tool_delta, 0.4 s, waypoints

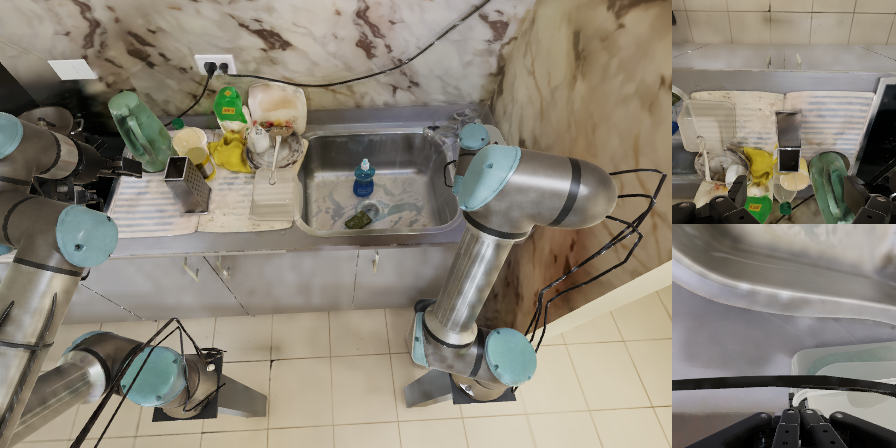R 503 971 752, 46 86 24, -23 -14 96, 0. L -471 607 477, -2 88 48, -100 0 -5, 88. Camera 1257, -1 86 50, 100 1 0

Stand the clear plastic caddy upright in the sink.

R495483463496500502499
